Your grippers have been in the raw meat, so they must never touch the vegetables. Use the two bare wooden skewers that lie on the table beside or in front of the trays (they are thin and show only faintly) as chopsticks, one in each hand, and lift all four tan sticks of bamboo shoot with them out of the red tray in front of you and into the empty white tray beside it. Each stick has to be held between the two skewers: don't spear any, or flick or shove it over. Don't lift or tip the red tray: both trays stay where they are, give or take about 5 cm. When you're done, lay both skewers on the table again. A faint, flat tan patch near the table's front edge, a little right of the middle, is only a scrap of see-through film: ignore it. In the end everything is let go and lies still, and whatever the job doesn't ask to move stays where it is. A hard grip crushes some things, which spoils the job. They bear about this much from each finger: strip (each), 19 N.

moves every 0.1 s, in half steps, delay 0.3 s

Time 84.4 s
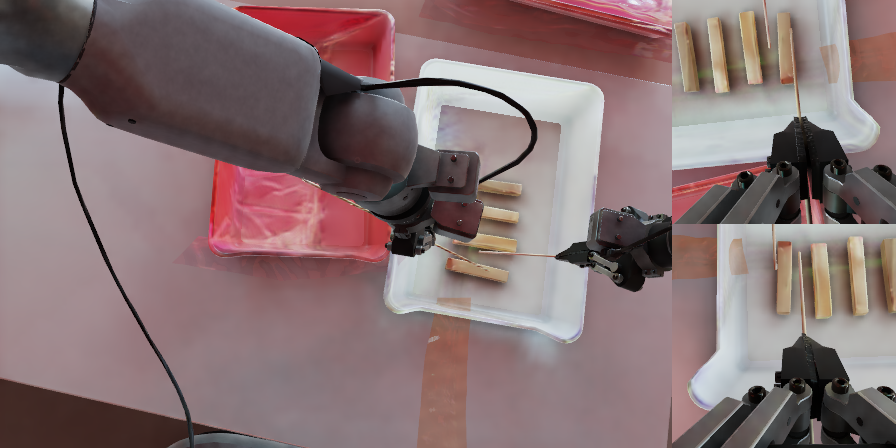C575 R572728305451587512521498598002e626623220 L532722308528596495478502402002e440592317

R511500507 L494504494
R508500505 L494504496
R506500504 L496502498
R504500502
hold
hold
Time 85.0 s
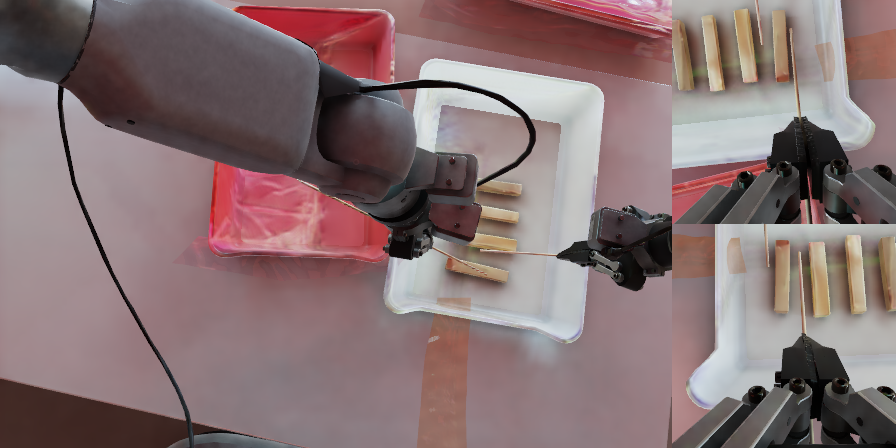C575 R572728305452587512521498598002e626623220 L531722307528596495478501402002e439591317

hold
R504482500 L492484499
R506466500 L486466499
R490444503 L467448494499498492499
R472430504500496500499 L451440486499496486499
R453440510 L436460477499494484499e410458473
R441458513 L436478471499496482499e414470473
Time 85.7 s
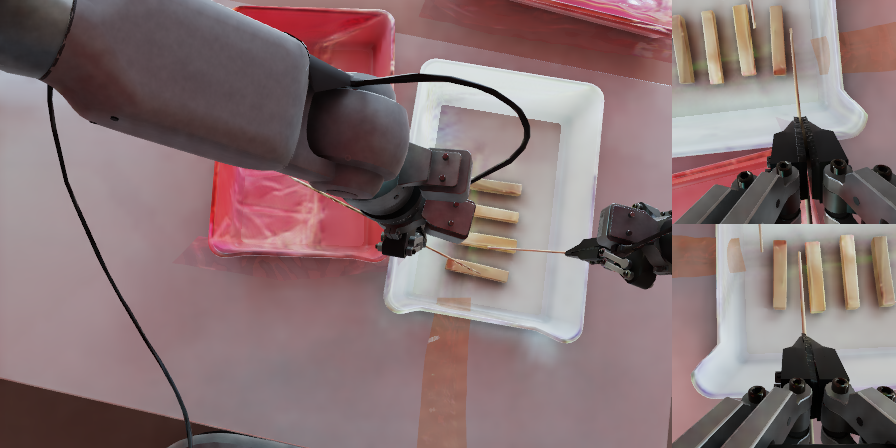C575 R574723305453587513522498597002e626622218 L528718307528596495478501402002e435589315

R436470507 L427488467497494484499
R458480505 L456494479497496490499
R456486505 L458502477497496490499
R442490508 L448504476499496482499
R427486510500494502499e496518532 L431508465496494480499
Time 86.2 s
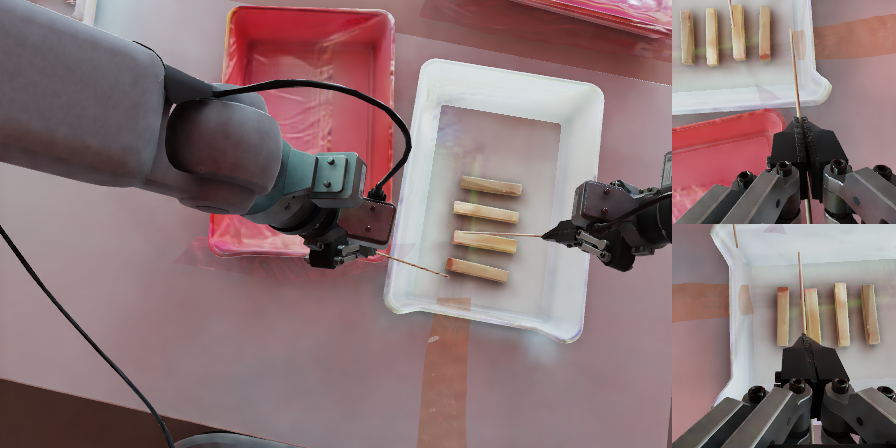C575 R563712307453587512521498598002e626620220 L513710302542591495483502401002e412583309

R452490506e498518520 L456506475497494490499
R452496504 L460510475497494490499
R440500505 L450510476499494482499e406544451
R422498506 L433518467494492480499e389554432
R450498502 L460512475495494488499
